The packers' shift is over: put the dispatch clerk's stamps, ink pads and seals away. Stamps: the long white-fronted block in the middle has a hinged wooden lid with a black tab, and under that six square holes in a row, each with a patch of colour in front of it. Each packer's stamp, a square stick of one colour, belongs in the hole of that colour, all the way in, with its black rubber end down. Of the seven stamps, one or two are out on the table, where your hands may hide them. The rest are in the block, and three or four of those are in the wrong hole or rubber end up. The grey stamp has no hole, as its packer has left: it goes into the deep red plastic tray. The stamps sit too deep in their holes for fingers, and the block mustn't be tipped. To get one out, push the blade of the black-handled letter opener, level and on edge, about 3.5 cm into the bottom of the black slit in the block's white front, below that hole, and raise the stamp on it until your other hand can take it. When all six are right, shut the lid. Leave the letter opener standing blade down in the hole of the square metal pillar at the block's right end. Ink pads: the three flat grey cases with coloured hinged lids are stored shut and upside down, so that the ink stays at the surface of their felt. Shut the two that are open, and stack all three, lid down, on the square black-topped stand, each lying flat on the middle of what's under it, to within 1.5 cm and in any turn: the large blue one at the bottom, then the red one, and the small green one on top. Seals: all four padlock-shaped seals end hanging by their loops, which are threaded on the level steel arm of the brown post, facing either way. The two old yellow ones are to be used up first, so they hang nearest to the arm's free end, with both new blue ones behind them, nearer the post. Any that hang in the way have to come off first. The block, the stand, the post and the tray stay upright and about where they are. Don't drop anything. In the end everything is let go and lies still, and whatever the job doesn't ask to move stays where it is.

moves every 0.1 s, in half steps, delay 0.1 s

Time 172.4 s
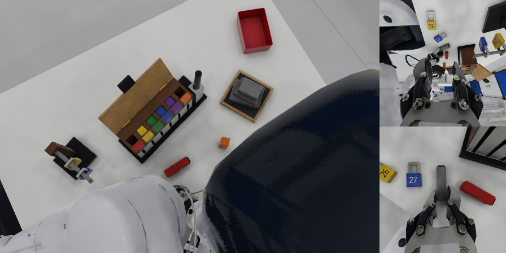C579 R488751257436571529542501591022e600683253 L450709238532592522445500583046e489603247

R496448502 L531524522
R513454509499504502490e524502497 L527520517e499486497
R535450519498508499490e539502496 L526524523e498484496
R540442520496510499490 L534526531
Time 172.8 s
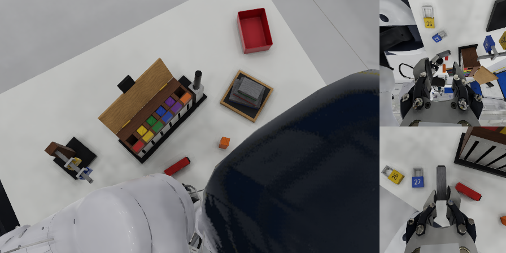C579 R489741258436571530543501590022e603683255 L455714242531593521445500583046e491603248

R525466513498506499490 L522516520
R527468517498508499490 L523516516
R543460525497512498490e539500486 L525522520
R548450528496512499490e546500479 L533528525e500494500
